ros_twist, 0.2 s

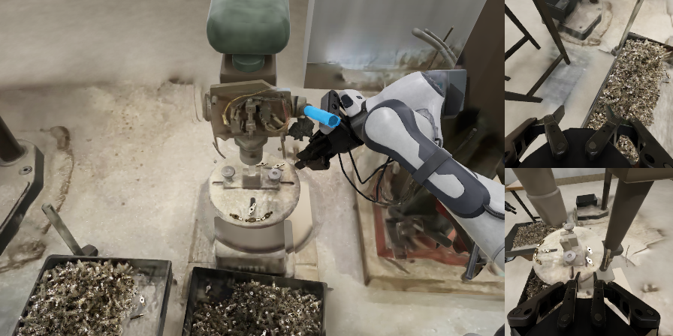R 552 -377 542, 36 56 -75, 83 -56 -2, 29. L 342 535 372, 45 -1 -89, 3 -100 2, 88. Camera 15 -9 1259, 60 -26 -76, -40 -92 0

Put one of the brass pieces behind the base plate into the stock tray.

right_twist: {linear: {x: 0.057, y: 0.039, z: -0.039}, angular: {x: 0.05, y: -0.03, z: 0.31}}
right_gripper: {position: 0.030}
left_twist: {linear: {x: 0.000, y: 0.000, z: 0.000}, angular: {x: 0.00, y: 0.00, z: 0.00}}
left_gripper: {position: 0.088}
